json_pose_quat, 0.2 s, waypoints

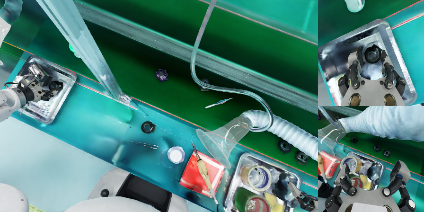R 349 -444 173, 73 32 -61, 38 -92 -2, 121. L 318 545 24, 68 -20 -71, -38 -92 -10, 48. Camera 231 25 907, 20 9 -98, 40 -92 0
{"right": {"position": [0.349, -0.444, 0.173], "rotation": [0.097, -0.880, -0.170, -0.433], "gripper": 0.121}, "left": {"position": [0.318, 0.545, 0.024], "rotation": [0.029, 0.902, -0.199, 0.381], "gripper": 0.048}}

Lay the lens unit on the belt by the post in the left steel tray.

{"left": {"position": [0.319, 0.546, 0.025], "rotation": [0.026, 0.902, -0.196, 0.385], "gripper": 0.068}}
